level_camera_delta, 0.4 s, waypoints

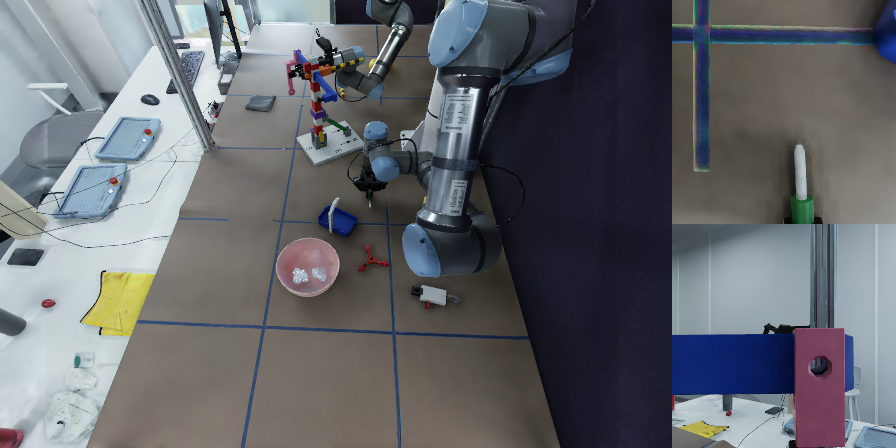R -191 735 1257, -89 -1 -45, -45 -1 89, 13. L 115 1001 851, -1 100 0, -100 -1 -1, 13. Camera 1016, -1 82 58, 100 2 0

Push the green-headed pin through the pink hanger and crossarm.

R500500500500500500487 L500464500500500500487
